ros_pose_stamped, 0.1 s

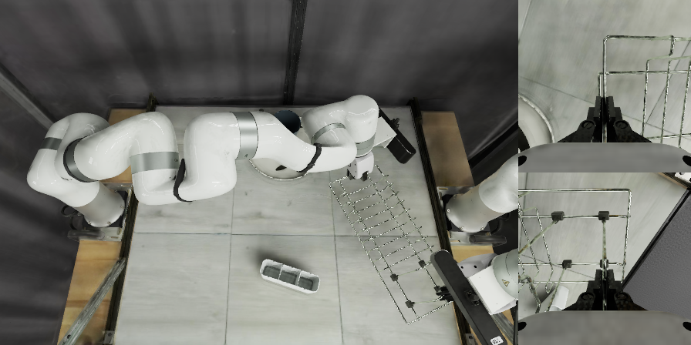R -249 -334 218, -10 22 -97, -91 -41 0, 4. L 73 -189 130, -6 -21 -98, -90 -41 14, 4. Camera -310 73 984, 41 0 -91, 1 -100 0
right_pose: {position: {x: -0.2494, y: -0.3338, z: 0.2182}, orientation: {x: -0.832, y: 0.541, z: 0.104, w: 0.065}}
right_gripper: {position: 0.0035}
left_pose: {position: {x: 0.0733, y: -0.1887, z: 0.1297}, orientation: {x: 0.839, y: -0.534, z: 0.030, w: 0.103}}
left_gripper: {position: 0.0036}

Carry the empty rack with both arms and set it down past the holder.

right_pose: {position: {x: -0.2478, y: -0.3494, z: 0.1764}, orientation: {x: -0.833, y: 0.539, z: 0.104, w: 0.068}}
right_gripper: {position: 0.0000}
left_pose: {position: {x: 0.0731, y: -0.2069, z: 0.0894}, orientation: {x: 0.835, y: -0.538, z: 0.037, w: 0.107}}
left_gripper: {position: 0.0000}
